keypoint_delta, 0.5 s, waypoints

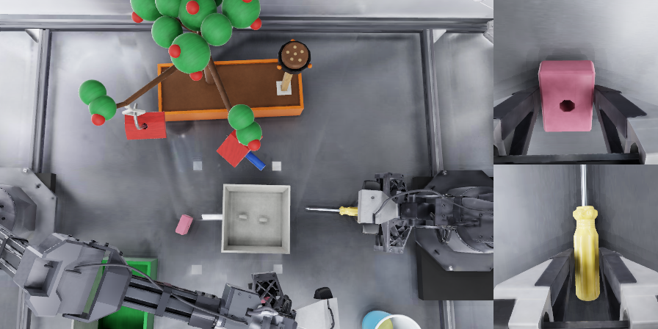R 252 867 21, -44 90 2, 6 1 100, 18. L 48 865 -171, -7 100 -3, 9 -2 -100, 38. Camera 883, 2 99 14, 100 -2 0

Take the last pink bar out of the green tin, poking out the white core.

R501501500501500514499500485 L499503500495500511498499489
